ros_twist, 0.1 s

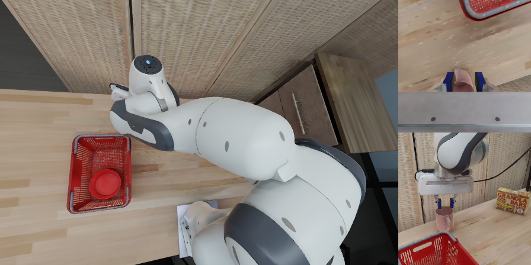R 448 261 191, -1 8 -100, 31 95 7, 35. Camera 150 251 868, 28 -31 -91, -9 -95 30

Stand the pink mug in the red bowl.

twist: {linear: {x: 0.122, y: -0.118, z: -0.045}, angular: {x: -0.11, y: -0.04, z: -1.28}}
gripper: {position: 0.036}
